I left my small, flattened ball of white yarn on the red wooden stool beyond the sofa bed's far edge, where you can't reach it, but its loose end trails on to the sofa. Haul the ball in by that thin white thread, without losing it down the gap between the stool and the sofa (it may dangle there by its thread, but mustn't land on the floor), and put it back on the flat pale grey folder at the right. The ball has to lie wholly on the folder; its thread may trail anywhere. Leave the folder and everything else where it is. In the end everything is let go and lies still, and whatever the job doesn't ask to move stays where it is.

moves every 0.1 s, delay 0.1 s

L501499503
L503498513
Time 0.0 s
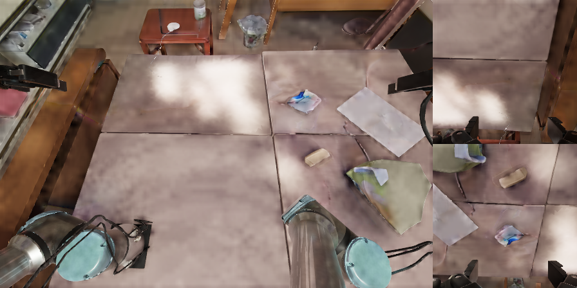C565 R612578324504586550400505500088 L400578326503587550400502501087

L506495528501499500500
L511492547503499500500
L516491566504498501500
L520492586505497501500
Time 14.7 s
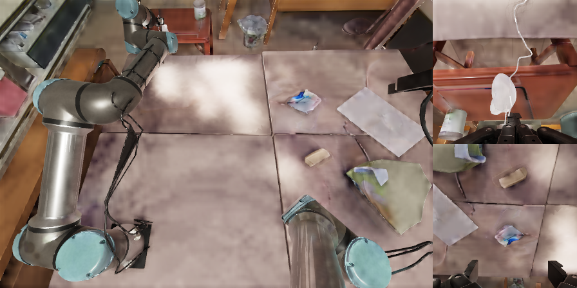C565 R612578324504586550400505500088 L421637496506565576400500508002

L506462465493501500498
L504477477496501500498
L502488487
L501494493
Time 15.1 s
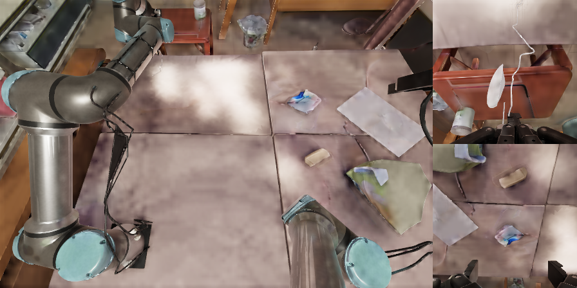C565 R612578324504586550400505500088 L422626487506569572400500509002

L501498497
L501499498
hold
hold
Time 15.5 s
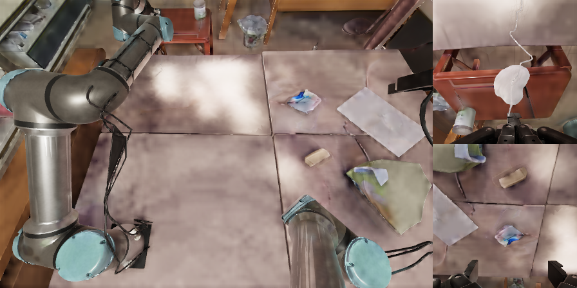C565 R612578324504586550400505500088 L423625485506570571400500509002

hold
hold
hold
hold
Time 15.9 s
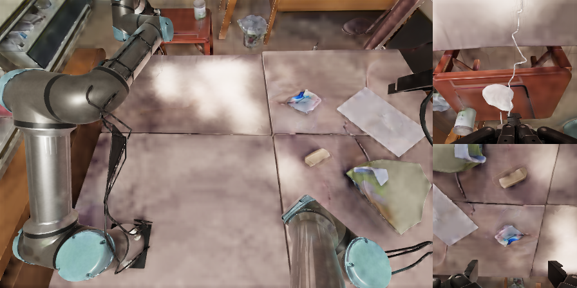C565 R612578324504586550400505500088 L423625485506570571400500509002

hold
hold
hold
hold
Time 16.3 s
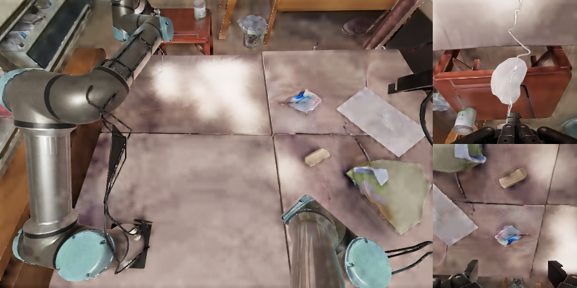C565 R612578324504586550400505500088 L423625485507570571400500509002

hold
hold
hold
hold
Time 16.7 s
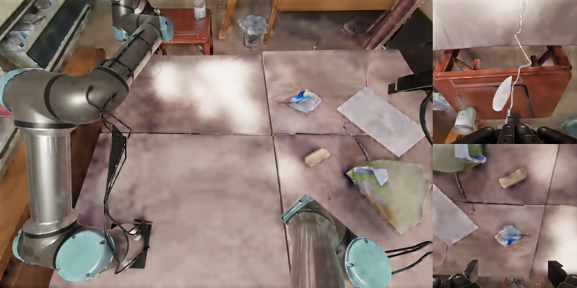C565 R612578324504586550400505500088 L423625485507570572400500509002

hold
hold
L507505498
L526514492498499499498
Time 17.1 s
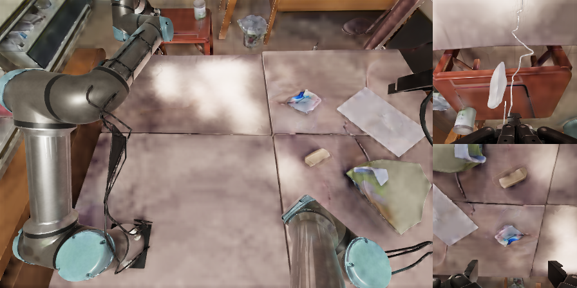C565 R612578324504586550400505500088 L423625485507570572400500509002

L556528481496498499498
L590545466494497498498
L621558447492496498498
L602548453494497498498
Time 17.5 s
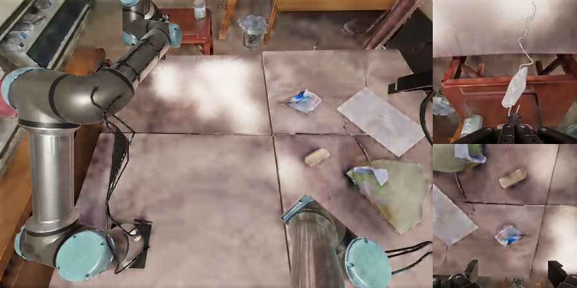C565 R612578324504586550400505500088 L435632482506572569400501508002

L617558435493496499498
L586542448495497499498
L603553427495496499498
L578539441496497500498
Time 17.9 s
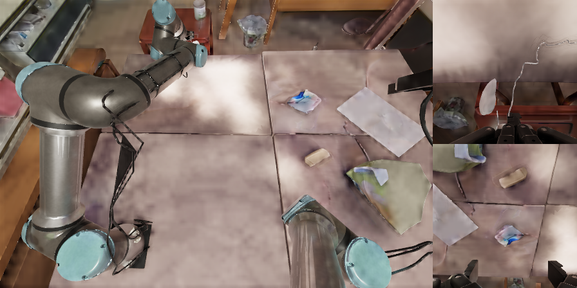C565 R612578324504586550400505500088 L461645469505576565400503505002

L595551416496496500498
L571538433497497500498
L585548408497496501498
L563536427498497501498
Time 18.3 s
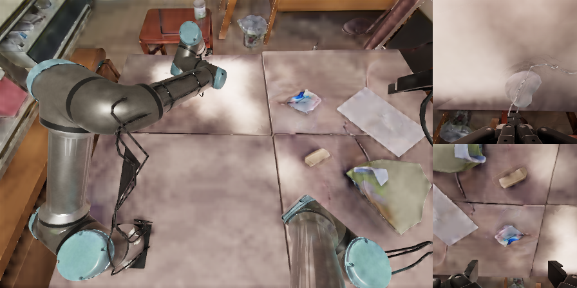C565 R612578324504586550400505500088 L482657452503578562400503501002

L572544403499496501498
L573548384500496502498
L557538403500497501498
L554539392501497502498
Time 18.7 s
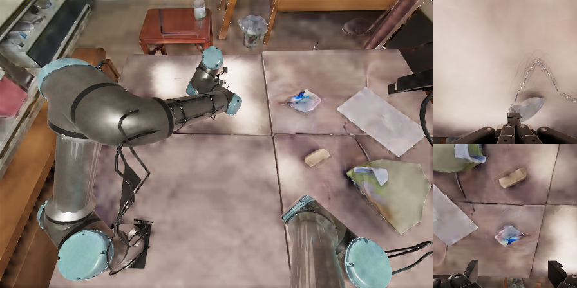C565 R612578324504586550400505500088 L500668430500579561400502498002

L544536391502497502498
L537533391503498502498
L528528401503498501498
L519520423503499501498
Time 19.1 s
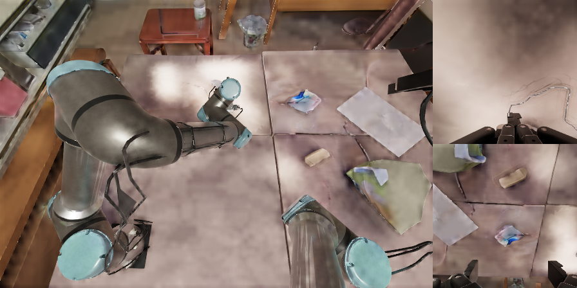C565 R612578324504586550400505500088 L513678405497578562400500496002

L511512449
L505506470
L502502484
L501499492
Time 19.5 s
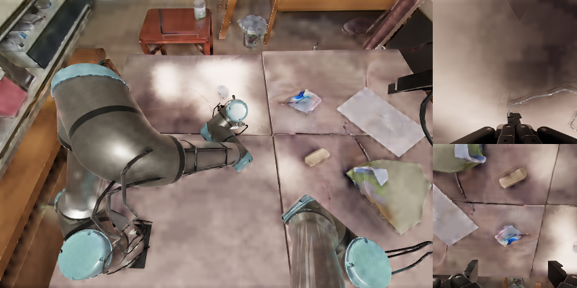C565 R612578324504586550400505500088 L516682390496577563400499495002

L500498496
L500498498
L500498500
hold
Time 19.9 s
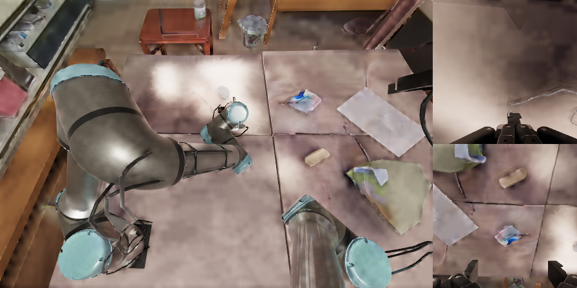C565 R612578324504586550400505500088 L516682389496577564400499495002

hold
hold
hold
hold
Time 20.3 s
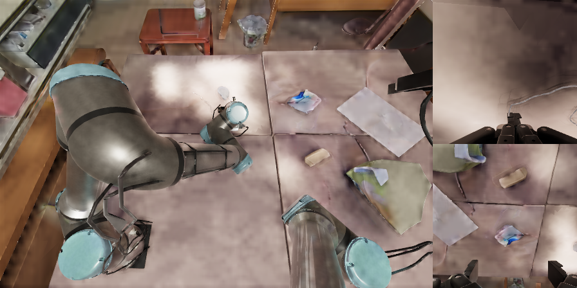C565 R612578324504586550400505500088 L516682389497577564400499495002

hold
hold
hold
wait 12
L500498499500500500533
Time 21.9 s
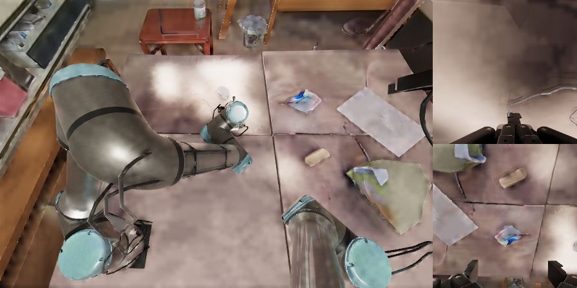C565 R612578324504586550400505500088 L516682389497577564400499495002

L500497499500500500533
L500492499500500500540
L500488500500500500540
L501488500500500500540
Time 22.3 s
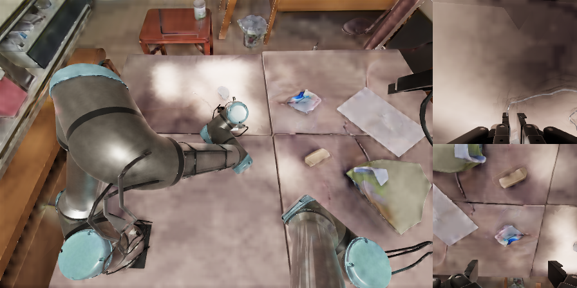C565 R612578324504586550400505500088 L516681389496577564400499495021

L501490500500500499532
L501492501500500499521
L501494501501500499519
L501496501501500499509
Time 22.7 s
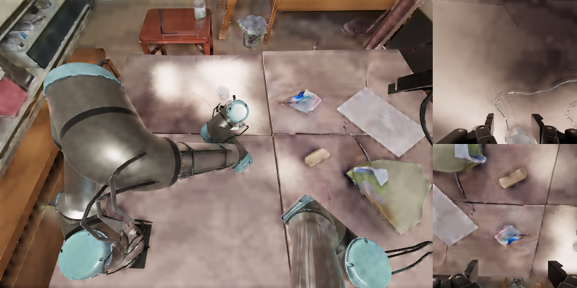C565 R612578324504586550400505500088 L516680388496577563400499495055

L501496501
L500497501
L500498500
hold
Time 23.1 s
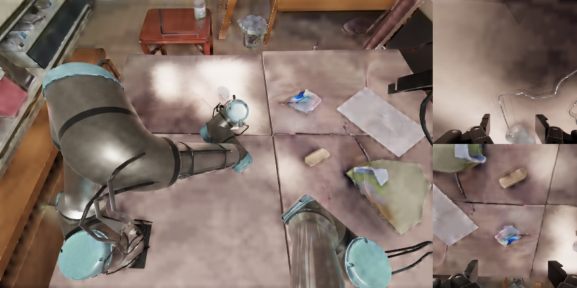C565 R612578324504586550400505500088 L517679389497577564400500495061

hold
hold
hold
hold
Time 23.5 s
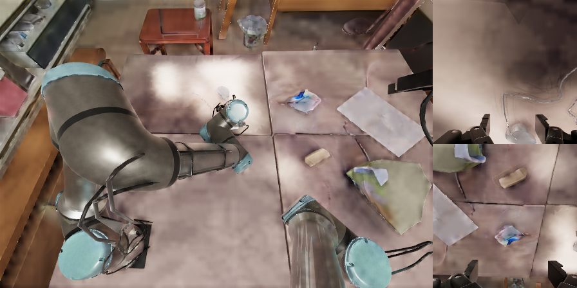C565 R612578324504586550400505500088 L516678389497577564400500495061

L497497500499500501500
L490486499497500501500
L477469497494501502500
L461450493491502503500
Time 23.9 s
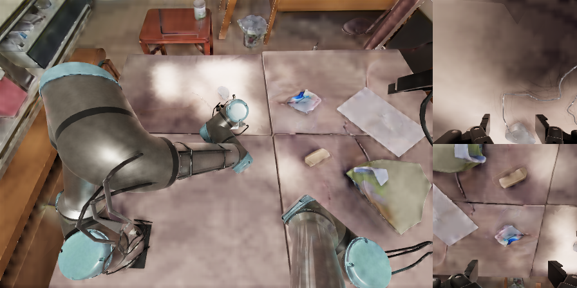C565 R612578324504586550400505500088 L516677388497577564400499495061

L443431487488503504500
L425416477485505504500
L409405465482505504500
L425425469485504503500
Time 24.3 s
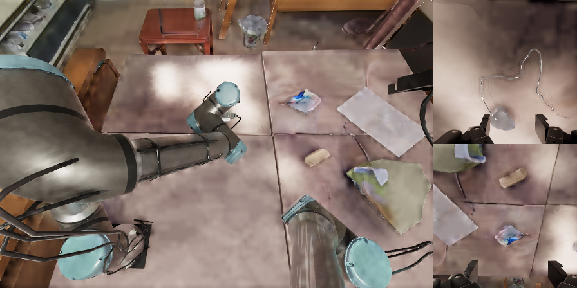C565 R612578324504586550400505500088 L504662386496582556400496498061

L415423457484505502500
L406423444483505501500
L424440452486504501500
L414437439485504500500
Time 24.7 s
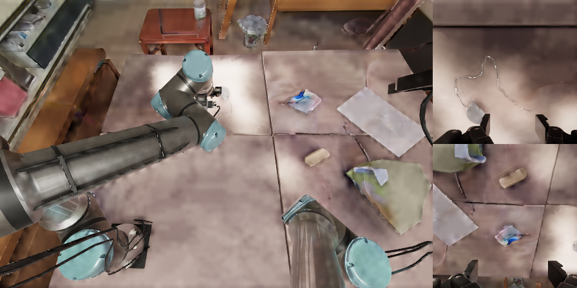C565 R612578324504586550400505500088 L484642376496589545400494503061

L409439427484504499500
L427453440488503499500
L423454430487504498500
L425459426487504498500
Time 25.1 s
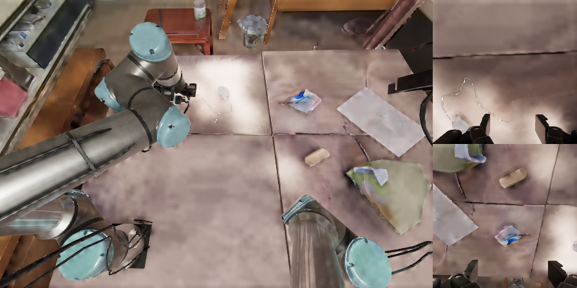C565 R612578324504586550400505500088 L464628361498594534400495506061

L427463422487504498500
L434469427488503497500
L450478441491502498500
L467486460494501498500
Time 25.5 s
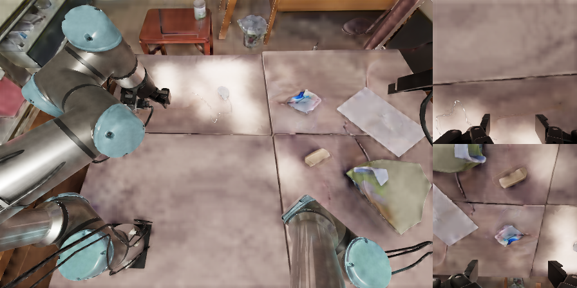C565 R612578324504586550400505500088 L447619343500597524401498510061

L481493476497501499500
L490497487
L495499494
L498500497
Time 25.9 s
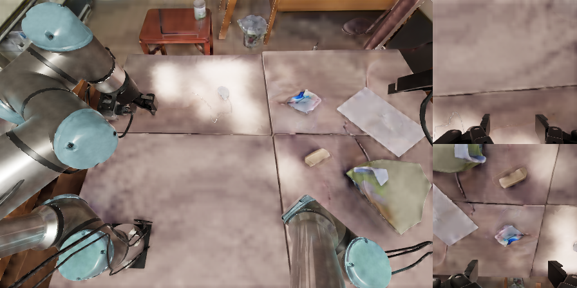C565 R612578324504586550400505500088 L441616336502598521401500511061

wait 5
R500500502
R501498507499499501500
R502497516498498501500
R503495528496496502500
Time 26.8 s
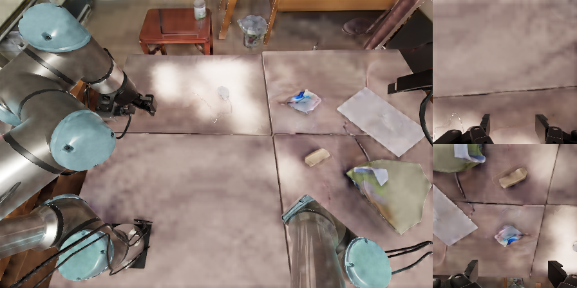C565 R612578324504587550400504500088 L441616335502598521401500511061

R503494541495495503500
R501496555493493504500
R498500570491492504500
R492507586489490504500
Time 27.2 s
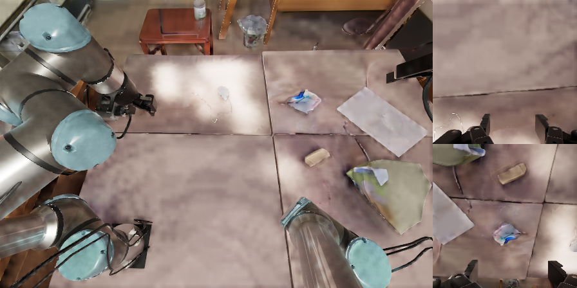C565 R613577333500589547400502496088 L441616335502598521401500511061

R484516600488489504500
R473528613487488503500
R459542624486488502500
R464537598489490501500
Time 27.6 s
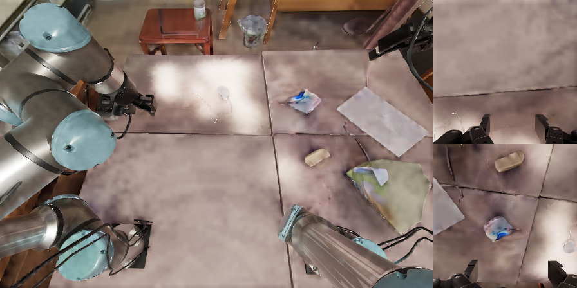C565 R610580355493593537401498487088 L441616335502598521401500511061

R450549602489490500500
R435563605488489499500
R445553583491492499500
R427568589490490498500
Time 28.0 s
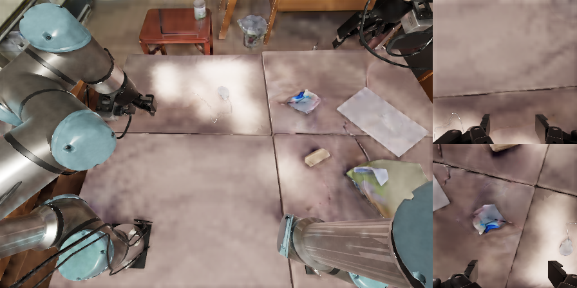C565 R598591380490596527402495479088 L441616335502598521401500511061

R444553564493493499500
R425570571491492498500
R406587574490490497500
R420574560492492497500
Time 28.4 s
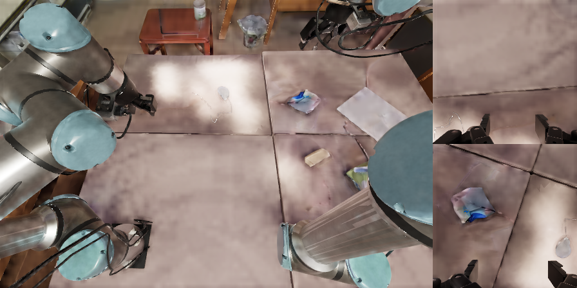C565 R582606399489598519404495472088 L441616335502598521401500511061

R403590560491491496500
R426568541494493497500
R410583540493492496500
R397596536493491495500
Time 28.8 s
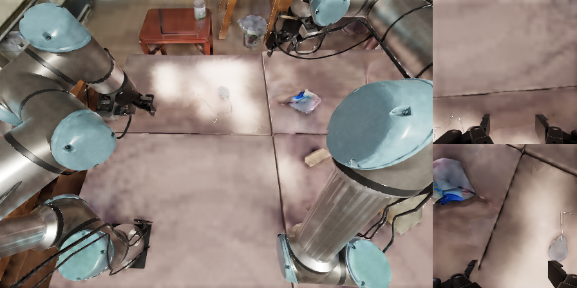C565 R561625413491599511406495466088 L441616335502598521401500511061

R415579527494493495500
R406590522494492495500
R404593515494492495500
R424574510496494496500
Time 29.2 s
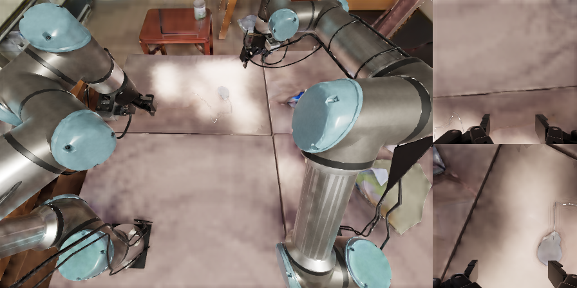C565 R539646420494600505409497460088 L441616335502598521401500511061

R423576505496494496500
R429571500497494496500
R435566498497495496500
R448553497498496496500
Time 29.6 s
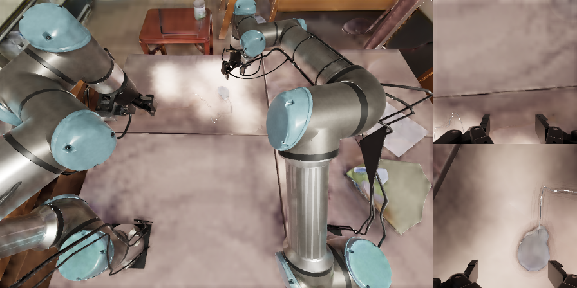C565 R520664421497600502411498455088 L441616335502598521401500511061

R465536497498497497500
R479522498
R489512499
R495506499
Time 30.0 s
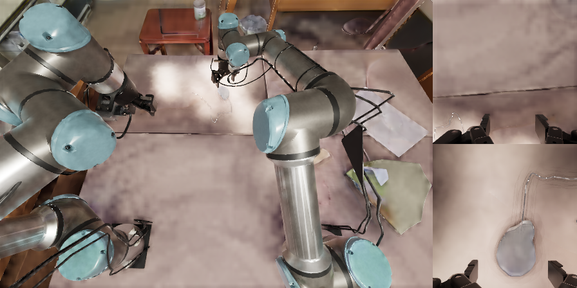C565 R511674420500600500412500453088 L441616335502598521401500511061

R497503500
R499502500
hold
hold
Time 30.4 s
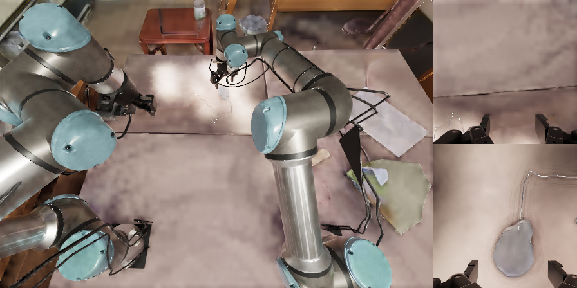C565 R510675420500600500412500452088 L441616335502598521401500511061

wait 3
R499504500
R499508500
R498512500
R498515500
R498516500
R498515500
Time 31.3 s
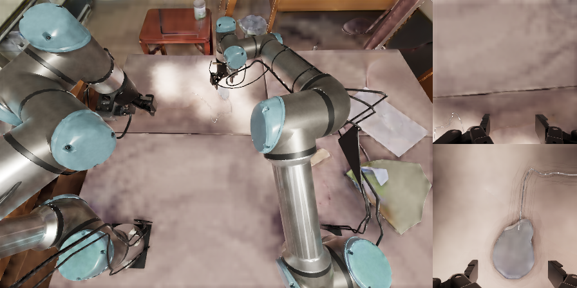C565 R509677420501600500412500452088 L441616335502598521401500511061

R498514500
R498513500
R498512499
R499511499
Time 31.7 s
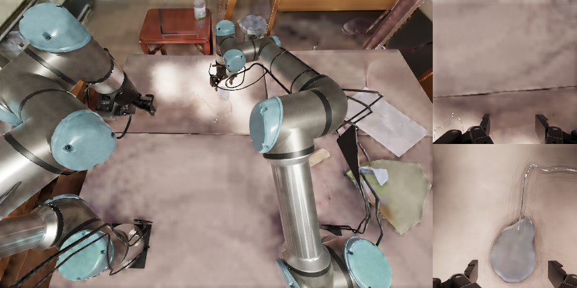C565 R509681421501600500412500452088 L441616335502598521401500511061

R499510499
R499509499
R499508500
R499507500
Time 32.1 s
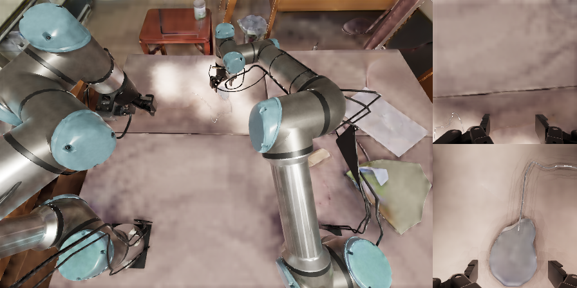C565 R509683420501600500412500452088 L441616335502598521401500511061

R499506500
R499506500
R500505500
R500505500
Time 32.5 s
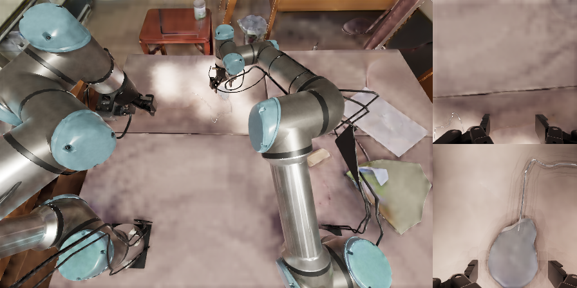C565 R508684421501600500412500452088 L441616335502598521401500511061

R500505499
R500505499
R500505499
R500505499500500500487
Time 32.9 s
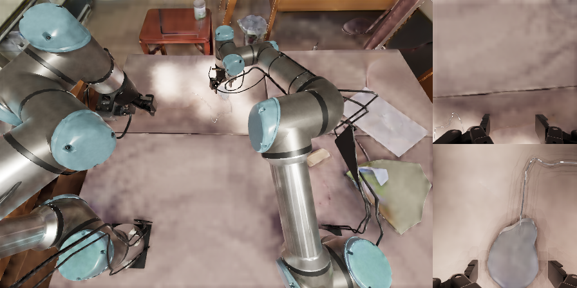C565 R508685421501600500412500452088 L441616335502598521401500511061

R500506499500500500487
R500505500500500500487
R500505500
R500504500500500500477
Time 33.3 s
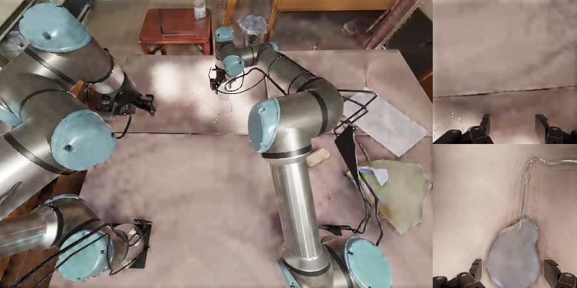C565 R508686421501600500412500452077 L441616335502598521401500511061

R500503500500500500461
R500502499500500500461
R500502499500500500460
R500502499500500500460
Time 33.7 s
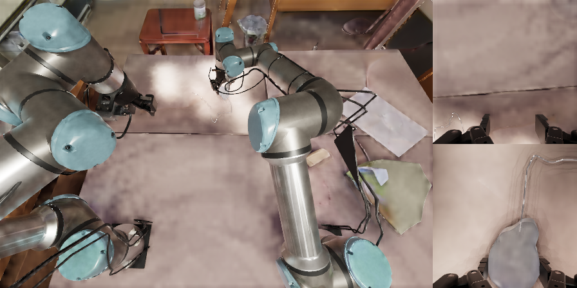C565 R508687421500600500412500452058 L441616335502598521401500511061

R500501499500500500460
R500501499500500500460
R500500499500500500460
hold
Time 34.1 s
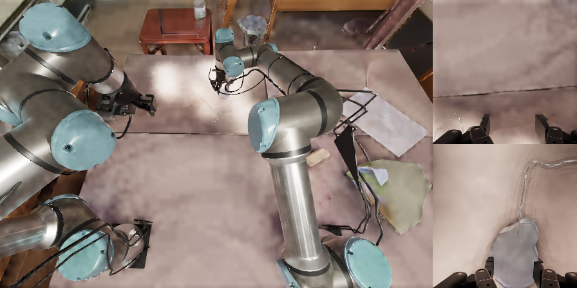C565 R508687421500600500412500452051 L441616335502598521401500511061

hold
hold
R507472498
R522411490
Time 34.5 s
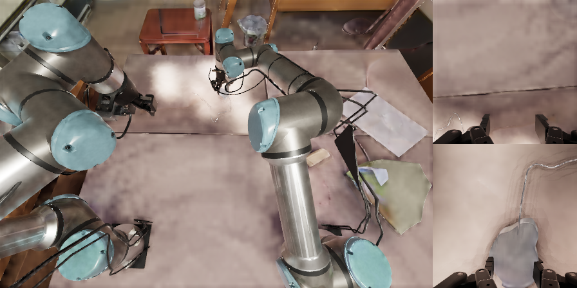C565 R508687421500600500412500452051 L441616335502598521401500511061

R538352478
R536363480500500501460
R528394483500500501460
R525409481500500501460
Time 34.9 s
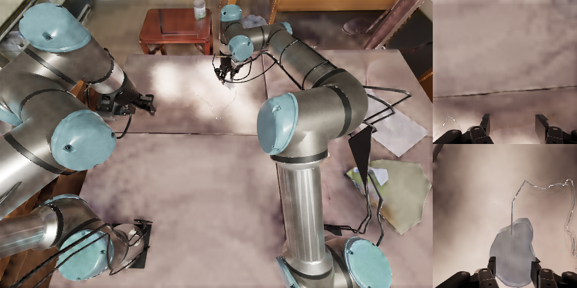C565 R515662417500600500412500452046 L441616335502598521401500511061

R517439487500500500460
R512456491
R507472495
R504484498
